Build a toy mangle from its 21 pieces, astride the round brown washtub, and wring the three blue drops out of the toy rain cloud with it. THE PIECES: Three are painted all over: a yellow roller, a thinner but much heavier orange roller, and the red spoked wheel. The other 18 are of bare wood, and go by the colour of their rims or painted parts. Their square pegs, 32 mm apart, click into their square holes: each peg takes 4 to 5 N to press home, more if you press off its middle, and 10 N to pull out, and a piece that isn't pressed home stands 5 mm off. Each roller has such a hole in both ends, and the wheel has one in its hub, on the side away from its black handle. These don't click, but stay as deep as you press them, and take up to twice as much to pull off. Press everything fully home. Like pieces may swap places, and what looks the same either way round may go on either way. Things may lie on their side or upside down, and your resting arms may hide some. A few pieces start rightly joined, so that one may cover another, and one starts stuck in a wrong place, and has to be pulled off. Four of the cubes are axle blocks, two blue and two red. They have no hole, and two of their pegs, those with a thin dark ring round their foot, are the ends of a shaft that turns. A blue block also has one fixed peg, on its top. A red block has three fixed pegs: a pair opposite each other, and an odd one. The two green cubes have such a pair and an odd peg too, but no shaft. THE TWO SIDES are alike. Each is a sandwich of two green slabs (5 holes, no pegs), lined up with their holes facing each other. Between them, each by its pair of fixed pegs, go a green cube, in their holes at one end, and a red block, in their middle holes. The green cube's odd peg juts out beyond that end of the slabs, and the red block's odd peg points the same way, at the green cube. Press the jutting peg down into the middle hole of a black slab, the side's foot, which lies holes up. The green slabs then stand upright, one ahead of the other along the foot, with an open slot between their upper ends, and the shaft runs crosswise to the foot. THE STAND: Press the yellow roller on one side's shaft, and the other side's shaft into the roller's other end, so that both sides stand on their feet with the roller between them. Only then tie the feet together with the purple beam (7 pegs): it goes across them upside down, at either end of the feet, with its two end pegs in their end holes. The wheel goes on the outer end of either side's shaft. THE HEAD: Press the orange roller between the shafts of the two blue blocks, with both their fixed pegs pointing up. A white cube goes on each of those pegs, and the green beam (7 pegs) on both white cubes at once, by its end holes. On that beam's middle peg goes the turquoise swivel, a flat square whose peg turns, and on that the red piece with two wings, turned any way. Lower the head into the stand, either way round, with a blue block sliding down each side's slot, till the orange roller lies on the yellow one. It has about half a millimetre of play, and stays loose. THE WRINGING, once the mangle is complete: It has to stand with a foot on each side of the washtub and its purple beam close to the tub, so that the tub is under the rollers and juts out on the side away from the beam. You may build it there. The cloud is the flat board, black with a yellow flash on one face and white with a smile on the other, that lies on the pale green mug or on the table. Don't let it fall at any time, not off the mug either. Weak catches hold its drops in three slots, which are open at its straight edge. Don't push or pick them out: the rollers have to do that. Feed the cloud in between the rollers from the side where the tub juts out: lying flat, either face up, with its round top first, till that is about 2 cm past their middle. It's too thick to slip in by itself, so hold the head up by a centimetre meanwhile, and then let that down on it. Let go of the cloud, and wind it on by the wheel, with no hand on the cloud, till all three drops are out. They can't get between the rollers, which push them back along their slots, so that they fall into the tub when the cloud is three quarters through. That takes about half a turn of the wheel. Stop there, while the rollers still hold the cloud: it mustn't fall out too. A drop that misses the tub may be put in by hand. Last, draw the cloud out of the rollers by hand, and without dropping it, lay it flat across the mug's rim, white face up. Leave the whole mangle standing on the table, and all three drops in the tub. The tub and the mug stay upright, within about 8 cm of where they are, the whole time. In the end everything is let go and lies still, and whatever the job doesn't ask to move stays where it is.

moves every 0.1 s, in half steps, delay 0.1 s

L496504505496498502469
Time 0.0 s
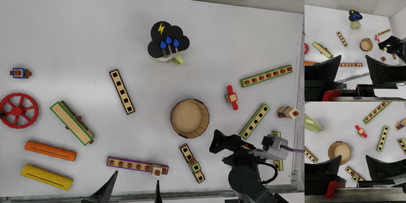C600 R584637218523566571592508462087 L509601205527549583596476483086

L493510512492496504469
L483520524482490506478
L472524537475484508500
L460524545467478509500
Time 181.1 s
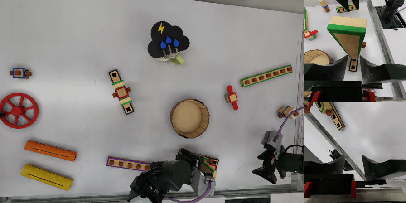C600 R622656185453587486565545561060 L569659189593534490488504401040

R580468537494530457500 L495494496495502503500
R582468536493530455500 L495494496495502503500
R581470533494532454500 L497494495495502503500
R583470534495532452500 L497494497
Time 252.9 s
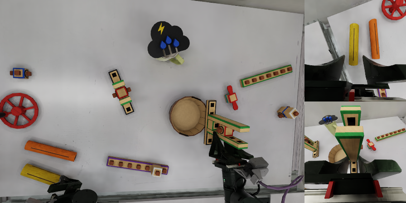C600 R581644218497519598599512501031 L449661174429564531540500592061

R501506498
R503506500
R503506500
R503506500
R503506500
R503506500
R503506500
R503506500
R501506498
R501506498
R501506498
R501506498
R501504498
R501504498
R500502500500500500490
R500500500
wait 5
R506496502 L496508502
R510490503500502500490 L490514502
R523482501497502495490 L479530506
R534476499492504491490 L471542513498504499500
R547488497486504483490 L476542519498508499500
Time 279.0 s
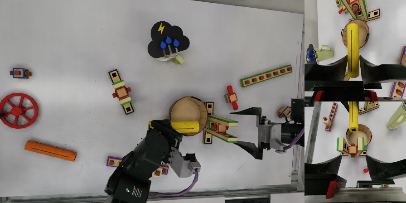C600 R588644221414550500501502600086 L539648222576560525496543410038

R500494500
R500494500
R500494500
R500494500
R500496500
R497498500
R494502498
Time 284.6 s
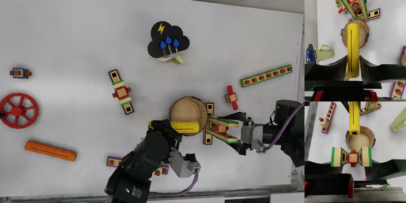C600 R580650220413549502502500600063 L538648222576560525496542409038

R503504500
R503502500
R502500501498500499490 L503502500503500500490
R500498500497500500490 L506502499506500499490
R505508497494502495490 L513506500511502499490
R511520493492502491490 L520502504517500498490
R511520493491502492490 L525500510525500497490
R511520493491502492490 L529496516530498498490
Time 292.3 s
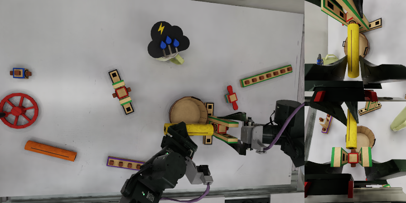C600 R580650220413549502502500600063 L552650219579551534496560420038

R507516495494502495490 L498508512
R507516495494500495490 L498510512
R505516494494500495490 L497510510
R504516495494500495490 L498510512
R504516495494500495490 L497510510
R507516495494500495490 L498510512
R507516495494502495490 L498508512
R507516495494502495490 L498508512
R504516495494500495490 L497508510
R507516495494500495490 L497508510
R507516495494500495490 L497508510
R507516495494502495490 L497508510
R504516495494500495490 L497508510
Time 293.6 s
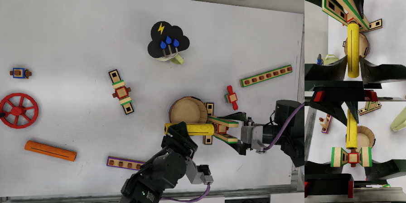C600 R580650220413549502502500600063 L552650219579550535497560420038

R504516495494500495490 L497508510
R507516495494500495490 L499508507
R507516495494502495490 L499504504
R507516495494500495490
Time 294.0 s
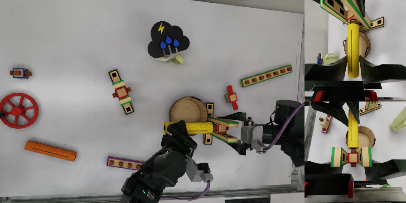C600 R580650220413549502502500600063 L552651220578551536498560420038

R504516495494500495490
R504516495494500495490
R505516494494500495490 L501500498
R507516495494502495490 L503502497
R507516495494502495490 L503502497
R507516495494500495490
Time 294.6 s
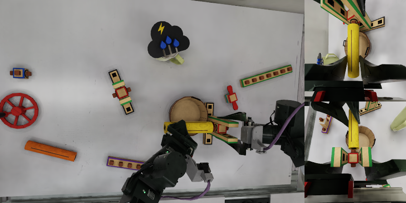C600 R580650220413549502502500600063 L552651220578550537498561421038

R505516494494500495490
R505516494494500495490
R504516495494500495490
R507516495494500495490
R507516495494502495490
R507516495494502495490
R504516495494500495490
R505516494494500495490
R507516495494500495490
R507516495494502495490
R507516495494500495490
R504516495494500495490
R505516494494500495490
R505516494494500495490
R507516495494502495490
R507516495494500495490 L503498500
R505516497494500495490 L506498499500502500490
R504516495494500495490 L510498500
R504516495494500495490 L512498502500504500490
R507516495494500495490 L515496504
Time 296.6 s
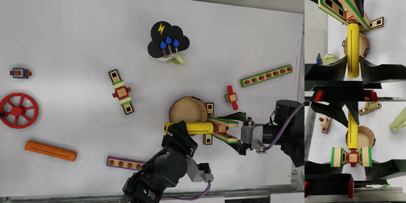C600 R580650220413549502502500600063 L552652220578551536497560420038

R507516495494502495490 L518490507
R507516495494502495490 L522484508503504497490
R505516494494500495490 L524478509504504495490
R501514493494500495490 L529468508506506492490
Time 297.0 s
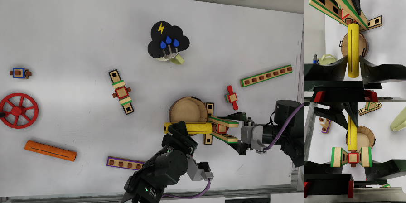C600 R580650220413549502502500600063 L553655219577553535496559419038

R495510493494498498490 L535462505508510491490
R491506492494498501490 L543454501509514486490
R486502491496496505490 L551446498510516485490
R475494490497492510490 L567434490512524479490
R465488486496490515490 L581420483514530473490
R462484487497488516490 L586414480514532470490
R457482483498488519490 L591408477517536467490
R459482484498488519490 L591408477517536467490
R459482484498488519490 L591408477517536467490
R469490487497492513490 L575420487514528473490
R479494491495494509490 L563430492513522477490
R486500491495496506490 L554438497511518480490
R488500493495496506490 L552440499511518480490
R492504494495498503490 L544446503510514485490
R497506495494498501490 L540452505509512486490
R500508497496500499490 L536456506507510488490
R503510497 L532460508509508489490
R505512497494502498490 L528462510508508491490
R507514498494502495490 L522466511506506492490
R510516498494502495490 L518470512507504495490
R510516498494502495490 L517472514507502495490
R508516496494502495490 L517472514507504495490
R508516496494502495490 L517472514507504495490
R508516496494502495490 L517470514507504495490
R508516496494502495490 L517472514507504495490
R508516496494502495490 L517472514507504495490
R508516496494502495490 L517472514507504495490
R508516496494502495490 L517472514507504495490
R508516496494502495490 L517470514507504495490
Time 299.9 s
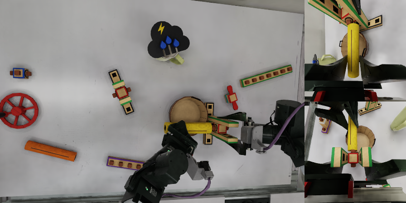C600 R580650220413550502502500600063 L553655220577553535496559419038

R505516497494502495490 L517472511507504495490
R505514497494500495490 L515472510507502495490
R504514495495500496490 L514474509508502494490
R504514495495500496490 L514474509508504494490
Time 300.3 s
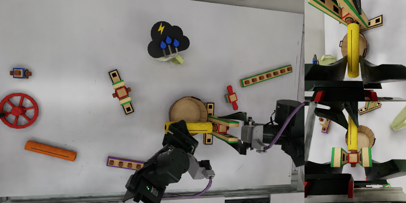C600 R580650220413550501502501600063 L553655220577554535496558419038

R504514495 L514474509508504494490
R504514495 L514474509508504494490
R504514495 L514474509508504494490
R504514495 L514474509506504492490
R504514495 L514474509506504492490
R504514495 L514474509506504492490
R504514495 L515474507506504492490
R504514495 L511474506506504492490
R504514495 L505474507506502492490
R504514495 L501474506505500494490
R504514495 L497474503505500494490
R504514495 L496474502505500494490
R504514495 L496474502505498494490
R504514495 L496474502507500495490
R504514495 L496474502505500494490
R504514495 L496474502505498494490
R504514495 L496474502505500494490
R504514495 L496474502505500494490
R504514495 L496474502505500494490
R504514495 L496474502507500495490
R504514495 L496474502505500494490
R504514495 L496478502504500495490
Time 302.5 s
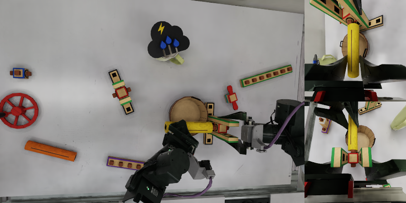C600 R580650220413550501502501600063 L553654220577553535496559419038

R504514495 L496484499
R504514495 L496488499
R504514495 L496488499
R504514495 L496488499
R504514495 L496488499
R504514495 L496488499
R504514495 L496490499
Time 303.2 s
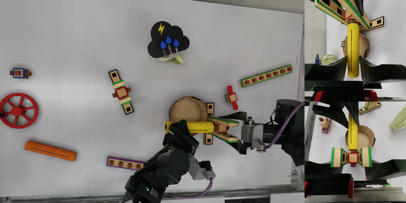C600 R580650220413550501502501600063 L553653221578552536497559420038

R504514495 L497496497
R504514495 L494504498
R504514495 L495506496
R504514495 L495506496
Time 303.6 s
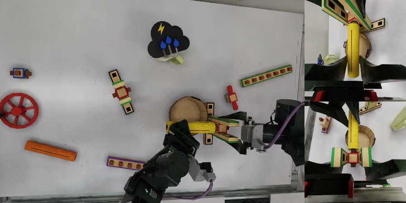C600 R580650220413550501502501600063 L553651221579550536498561420038

R504514495 L495506496
R504514495 L495508496
R504514495 L495508496
R504514495 L497508495
R504514495 L497508495
R504514495 L497508495
R504514495 L497508495
R504514495 L497508495
R504514495 L497508495
R504514495 L497508495
R504514495 L497508495
R504514495 L497508495
R504514495 L495510496
R504514495 L495512496
R504514495 L497512497
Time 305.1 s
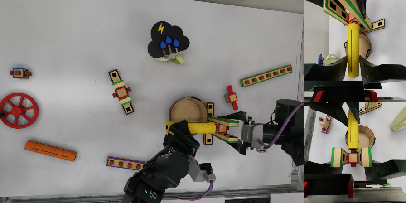C600 R580650220413550501502501600063 L553650221579550536498561421038

R504514495 L497512497
R504514495 L497512497
R504514495 L497512497
R504514495 L497512497
R504514495 L497512497
R504514495 L497512497
R504514495 L497512497
R504514495 L497510497
R504514495 L497510497
R504514495 L497510497
R504514495 L498508499
R504514495 L496504499499498502490
R504514495 L494500501502498501490
R504514495 L493504502
R504514495 L495508503499498502490
R504514495 L496506505
R504514495 L496504505
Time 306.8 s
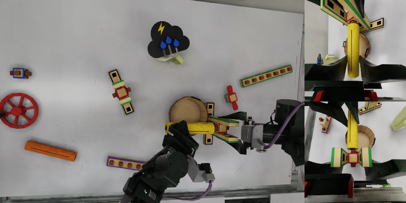C600 R580650220413550501502501600063 L553651220578551536498560420038

R504514495 L496504505
R504514495 L496504505
R504514495 L496504505
R504514495 L496504505
R504514495 L496504505
R504514495 L497504503
R504514495 L497504503
R504514495 L500504503
R504514495 L500504503
R504514495
R504514495
R504514495 L502504501
R504514495
R504514495
R504514495
R504514495
R504514495 L504504498
R504514495 L508504496
R504514495 L508502496
R504514495 L507502498
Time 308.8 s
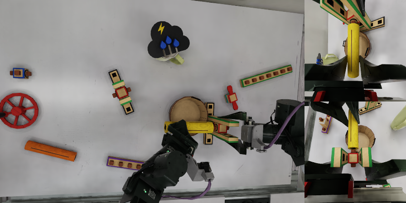C600 R580650220413550501502501600063 L552651221578551536498560420038

R504514495 L507500498
R504514495 L506500499
R504514495 L507500498
R504514495 L506500499
R504514495 L507500498
R504514495 L507498498
R504514495 L507498498
R504514495 L506498499
R504514495 L506498499
R504514495 L507498498
R504514495 L507498498
R504514495 L504498501
R504514495 L504498501
R504514495 L504498501
R504514495
R504514495 L504498501
R504514495 L504498501
R504514495
R504514495
R504514495 L500496503
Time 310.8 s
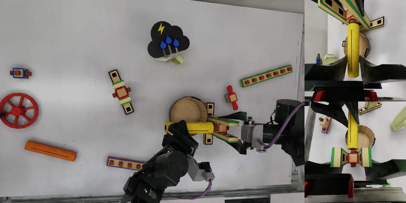C600 R580650220413550501502501600063 L553652220578551536498560420038

R504514495 L500496503
R504514495 L500496503
R504514495
R504514495
R504514495 L502496501
R504514495 L502494501
R504514495 L502494501
R504514495 L502494501
R504514495 L502494501
R504514495 L502494501
R504514495 L502494501
R504514495 L502494501
R504514495 L502494501
R504514495 L502494501
R504514495 L502496501
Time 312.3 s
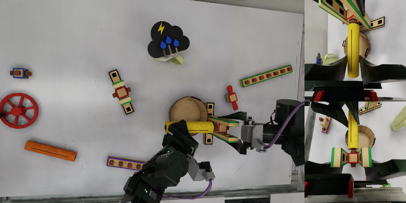C600 R580650220413550501502501600063 L553652221578551537499560420038

R504514495
R504514495
R504514495
R504514495
R504514495
R504514495
R504514495
R504514495
R504514495 L500500497
R504514495 L501500496500502500490
R504514495
R504514495 L503500497
R504514495 L503500497
R504514495 L505500497
R504514495 L507500498
R504514495 L508500499500504500490
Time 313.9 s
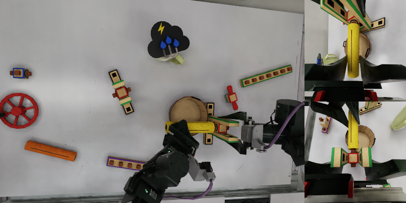C600 R580650220413550501502501600063 L553651221578551537499560420038

R504514495 L508502499
R504514495 L507504501
R504514495 L510504500
R504514495 L511504499
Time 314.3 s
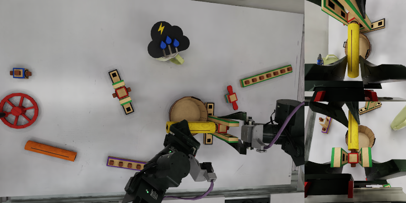C600 R580650220413550501502501600063 L554651221578551537498560420038

R504514495 L511504499
R504514495 L508502499
R504514495 L507502501
R504514495 L506502499
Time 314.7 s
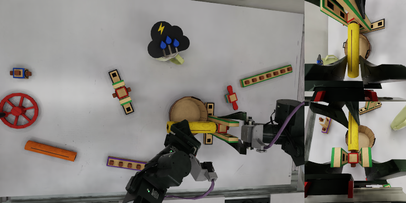C600 R580650220413550501502501600063 L554651221578551536498560420038

R504514495 L506502499
R504514495 L506502499
R504514495 L506502499
R504514495 L506502499
R504514495 L506502499
R504514495 L504502501
R504514495
R504514495
R504514495
R504514495
R504514495
R504514495 L507500501
R504514495 L510500500500504500490
R498512493 L517496498503506497490
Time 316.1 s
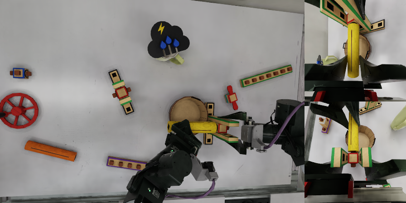C600 R581650220413550501502501600063 L555651221578551536498560420038

R490510490497496500490 L522490495504508495490
R483504489497494503490 L529480490505512491490
R476498488499494507490 L535470485507516488490
R470492486498492512490 L546458478508520484490
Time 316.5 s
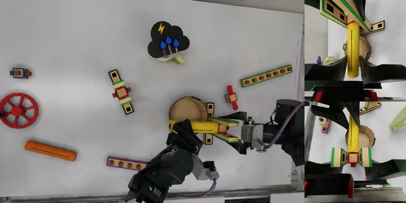C600 R581650220413550501502501600063 L556651221579551535497560420038

R461486484499488517490 L558446473509526479490
R457482483500488518490 L564440470512530476490
R453480482501486521490 L572434466512532473490
R454480483499486520490 L572434466512532473490
R454482483499486520490 L571434467512532473490
R466488488500490516490 L556448476509526479490
R475494490500494510490 L542458483508520484490
R482498490499496507490 L533466488506516487490
R484500492499496507490 L532468490506514487490
R488502493498496506490 L525474492506512489490
R491504492497498503490 L519478495504510493490
R495506493 L514484496502508494490
R497508495497500500490 L510486498504506495490
R499510494 L506490499503504497490
R502512494497500497490 L502494501501502498490
R504514495 L497498503502500501490
R504514495498500496490 L496500502
R505514494
R504514495
R504514495
R504514495
R504514495
R504514495
R504514495
R504514495
R504514495
R504514495
R504514495
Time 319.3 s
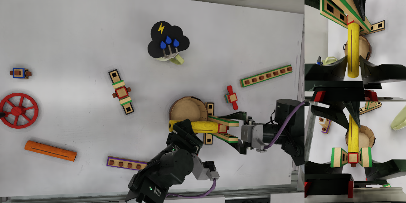C600 R581650220413550501502501600063 L556651221579551535497560420038

R504514495
R504514495
R504514495 L500500500493500499490
R505514494 L500500500487500500490
R504514495 L501500498477500499490
R504514495 L501500498469502500490
R504514495 L501502498462502500490
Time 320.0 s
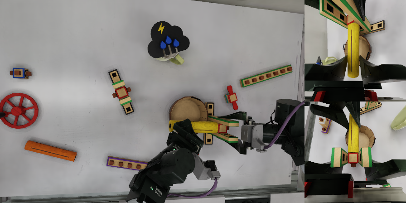C600 R581650220413550501502501600063 L556651221578553533496558419038

R504514495 L501502496458500497490
R504514495 L501502496458500497490
R505514494 L501504496458500497490
R504514495 L501502496458500497490
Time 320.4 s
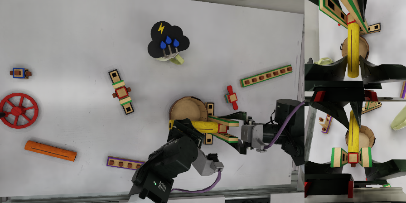C600 R581650220413550501502501600063 L556651222578558524494544410038

R504514495 L501502496460500498490
R504514495 L501502496468498497490
R504514495 L501502496474498497490
R504514495 L501502496481498498490
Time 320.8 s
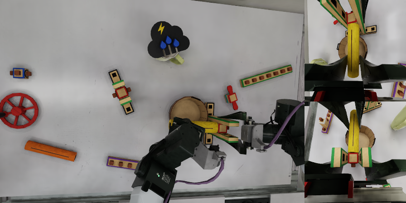C600 R581650220413550501502501600063 L556651222578561515494530405038

R505514494 L501502496484498497490
R504514495 L501502496487498497490
R504514495 L501502496490498497490
R504514495 L501502496490498497490
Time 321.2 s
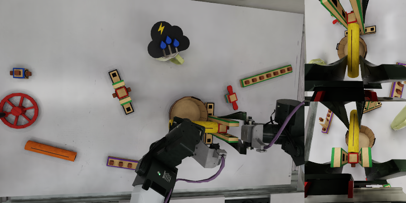C600 R581650220413550501502501600063 L556651222577562513494528404038

R504514495 L501502496490498497490
R505514494 L501502496490498497490
R504514495 L501502496490498497490
R504514495 L501502498490498497490
R504514495 L501502498493500496490
R504514495 L501500498
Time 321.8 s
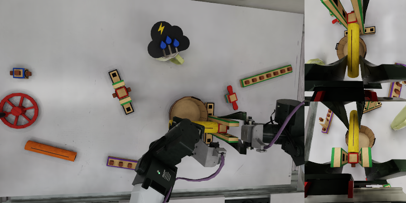C600 R581650220413550501502501600063 L556651221578561512495525403038

R504514495
R504514495
R505514494
R504514495
R504514495 L501500498500500500518
R504514495 L501500498500500500518
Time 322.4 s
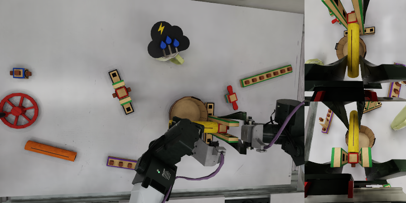C600 R581650220413550501502501600063 L556652221578561511495524403038

R504514495 L501500498500500500516
R504514495
R504514495
R504514495
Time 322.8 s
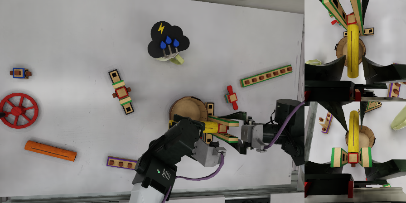C600 R581650220413550501502501600063 L557651221579560510495523403054

R504514495 L497502503
R504514495 L497502503
R504514495 L497502503
R504514495 L497502503
R504514495 L497502503
R504514495 L490494502
R504514495 L484486500
R504514495 L466464498
R504514495 L448444494
R504514495 L432416501
R504514495 L428394506503500500500
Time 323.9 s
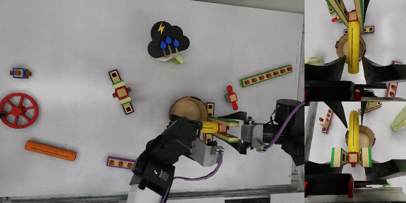C600 R581650220413550501502501600063 L553649222578562511497522402054

R504514495 L427392513498500499532
R504514495 L424406510492498501532
R504514495 L416424508486496501522
R504514495 L412436506483494502500
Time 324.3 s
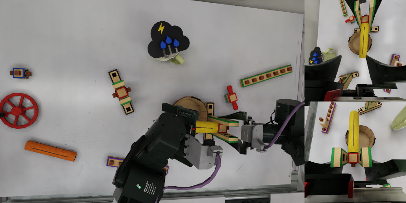C600 R581650220413550501502501600063 L543631229579559517502525403085

R504514495 L412450503482494500500
R504514495 L415464500480494499500
R504514495 L433484494480498499500
R504514495 L433498494477496497500
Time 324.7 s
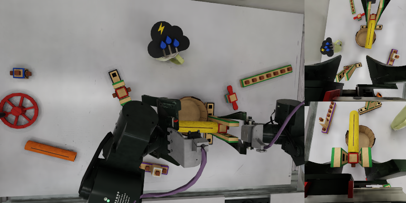C600 R581650220413550501502501600063 L529619235578559522510523403085

R504514495 L430502497478494495500
R504514495 L434502498479494494500
R504514495 L429502501484492492500
R504514495 L428506503485492490500
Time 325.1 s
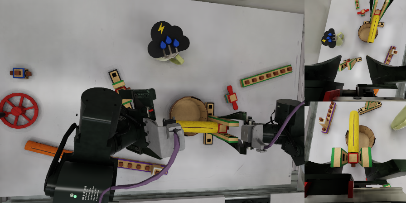C600 R581650220413550501502501600063 L518618239577559524518516403085

R504514495 L439512499485494490500
R504514495 L435520504486492489500
R504514495 L435526504485490487500
R504514495 L443526500487492487500
